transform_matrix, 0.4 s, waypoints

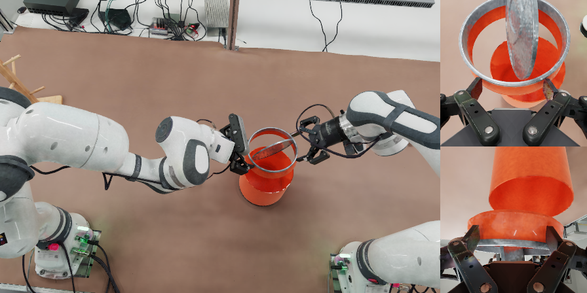R 309 -243 261, -12 69 -72, -98 -21 -4, 84. L 272 -97 252, 21 -67 -71, -96 -28 -2, 84. Camera -141 -20 1124, 45 2 -90, 10 -100 2
right matrix: 0.175 -0.978 -0.117 0.309 -0.694 -0.207 0.689 -0.243 -0.698 -0.039 -0.715 0.261; gripper: 0.084
left matrix: 0.185 -0.961 0.207 0.272 -0.691 -0.276 -0.668 -0.097 0.699 -0.019 -0.715 0.252; gripper: 0.084

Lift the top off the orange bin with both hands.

right matrix: 0.173 -0.968 -0.179 0.361 -0.690 -0.249 0.680 -0.203 -0.703 0.005 -0.711 0.267
left matrix: 0.183 -0.967 0.179 0.324 -0.684 -0.256 -0.683 -0.063 0.706 0.003 -0.708 0.268
